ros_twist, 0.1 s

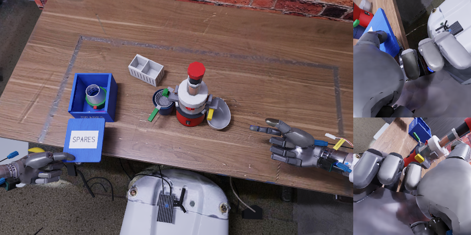R 424 -188 203, 5 98 18, -7 -18 98, 75, tips -61 -122 233, -61 -208 234, -20 -138 138, 3 -141 131, 16 -149 122. L 283 322 97, 16 -99 0, 0 0 -100, 6, tips -64 163 207, -63 176 209, -36 150 119, -14 155 117, 2 161 108. Camera 187 0 810, 36 6 -93, 17 -99 0

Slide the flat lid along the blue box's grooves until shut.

right_twist: {linear: {x: 0.021, y: -0.097, z: 0.006}, angular: {x: 0.05, y: 0.00, z: 0.09}}
right_gripper: {position: 0.090}
right_thumb: {thumb_x: -0.016, thumb_y: 0.041, thumb_z: -0.004}
right_index: {index_x: -0.025, index_y: -0.053, index_z: -0.007}
right_middle: {middle_x: 0.000, middle_y: 0.000, middle_z: 0.000}
right_ring: {ring_x: 0.000, ring_y: 0.000, ring_z: 0.000}
right_little: {little_x: 0.000, little_y: 0.000, little_z: 0.000}
left_twist: {linear: {x: 0.000, y: 0.000, z: 0.000}, angular: {x: 0.00, y: 0.00, z: 0.00}}
left_gripper: {position: 0.000}
left_thumb: {thumb_x: 0.000, thumb_y: 0.000, thumb_z: 0.000}
left_index: {index_x: 0.000, index_y: 0.000, index_z: 0.000}
left_middle: {middle_x: 0.000, middle_y: 0.000, middle_z: 0.000}
left_ring: {ring_x: 0.000, ring_y: 0.000, ring_z: 0.000}
left_little: {little_x: 0.000, little_y: 0.000, little_z: 0.000}
